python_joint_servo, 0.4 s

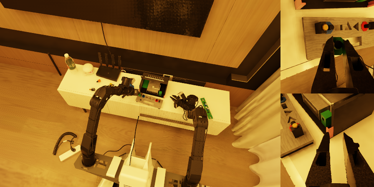R joints 8 119 -72 -46 41 -21, 525 -137 96, 56 76 -33, 80 -60 -2, 15. L joints -19 107 -83 0 -14 -16, 492 129 108, 48 -53 -70, -18 -84 51, 9. Camera -202 -51 1320, 49 12 -86, 24 -97 1
right.servo_j([0.147, 2.072, -1.253, -0.802, 0.709, -0.366])
right.gripper.move(0.015)
left.servo_j([-0.330, 1.869, -1.448, -0.001, -0.253, -0.274])
left.gripper.move(0.009)

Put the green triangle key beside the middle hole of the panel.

right.servo_j([0.150, 2.072, -1.255, -0.814, 0.712, -0.369])
left.servo_j([-0.432, 1.930, -1.524, -0.007, -0.174, -0.022])
left.gripper.move(0.000)
